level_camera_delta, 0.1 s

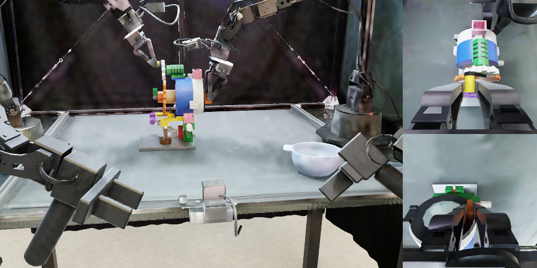R 26 215 1055, -34 94 -4, 10 -1 -100, 8. L -131 139 1097, 57 82 6, 10 1 -99, 9. Camera 369, 0 30 95, 100 0 0

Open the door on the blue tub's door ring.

R505499502500493500492 L500500499500500500491
